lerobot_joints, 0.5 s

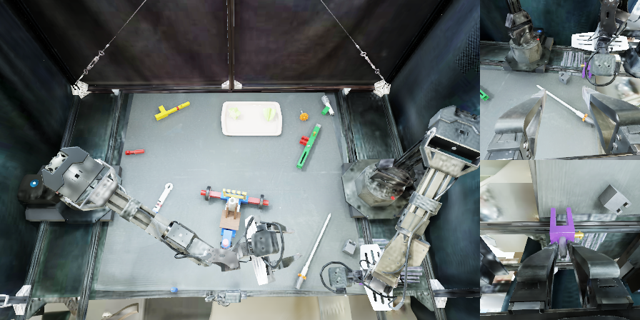R joints 62 -1 31 14 67 56, -276 -386 99, 2 -27 -96, 100 2 2, 10. L joints -30 29 -11 82 38 -96, -202 -150 225, 17 -93 -32, -98 -18 1, 49. Camera -319 -5 974, 41 -2 -91, -2 -100 2
{"right_j1.pos": 61.8, "right_j2.pos": -0.7, "right_j3.pos": 31.2, "right_j4.pos": 14.2, "right_j5.pos": 67.3, "right_j6.pos": 55.6, "right_grip.pos": 16, "left_j1.pos": -29.8, "left_j2.pos": 29.1, "left_j3.pos": -10.6, "left_j4.pos": 82.5, "left_j5.pos": 37.7, "left_j6.pos": -96.4, "left_grip.pos": 81}

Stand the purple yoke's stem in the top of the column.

{"right_j1.pos": 61.6, "right_j2.pos": -1.6, "right_j3.pos": 30.8, "right_j4.pos": 14.2, "right_j5.pos": 67.3, "right_j6.pos": 55.6, "right_grip.pos": 0, "left_j1.pos": -29.8, "left_j2.pos": 29.1, "left_j3.pos": -10.6, "left_j4.pos": 82.5, "left_j5.pos": 37.7, "left_j6.pos": -96.4, "left_grip.pos": 80}
